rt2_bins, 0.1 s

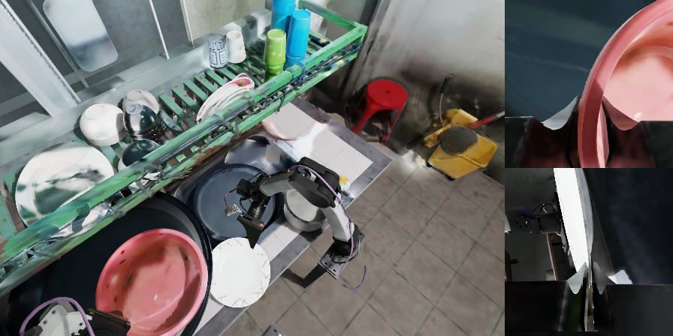R 255 -3 35, -26 91 -33, 24 -27 -93, 3. L 322 392 285, 75 -9 -66, 10 -97 24, 19. Camera 72 188 966, 37 -39 -84, -73 -68 0

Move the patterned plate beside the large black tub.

0 128 128 128 128 128 127 255 128 128 128 128 128 128 255
